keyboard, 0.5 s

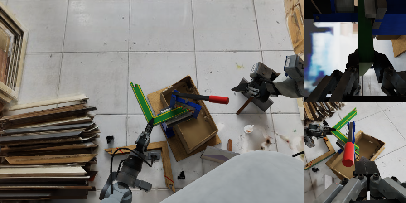R 250 843 373, -60 76 24, 37 0 93, 0. L 0 1068 343, 39 0 92, 0 100 0, 20. Camera 1190, 0 93 37, 100 0 0

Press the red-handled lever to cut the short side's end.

R> a7 f3 s3 L> d1 f1 s1 x20
